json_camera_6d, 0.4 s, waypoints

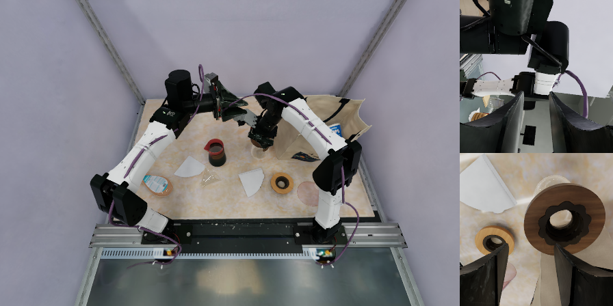R 140 -50 802, -27 42 86, 23 -84 49, 53. L 39 -142 596, 97 -16 16, 4 -56 -83, 29. Camera 854, -3 -50 -87
{"right": {"position": [0.140, -0.050, 0.802], "rotation": [-0.933, -0.335, -0.130, 0.234, -0.842, 0.487], "gripper": 0.053}, "left": {"position": [0.039, -0.142, 0.596], "rotation": [-0.222, -0.813, 0.538, 0.043, -0.560, -0.828], "gripper": 0.029}}

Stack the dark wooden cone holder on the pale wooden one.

{"right": {"position": [0.132, -0.061, 0.804], "rotation": [-0.910, -0.372, -0.184, 0.250, -0.845, 0.472], "gripper": 0.054}, "left": {"position": [0.039, -0.142, 0.596], "rotation": [-0.222, -0.813, 0.538, 0.043, -0.560, -0.828], "gripper": 0.030}}
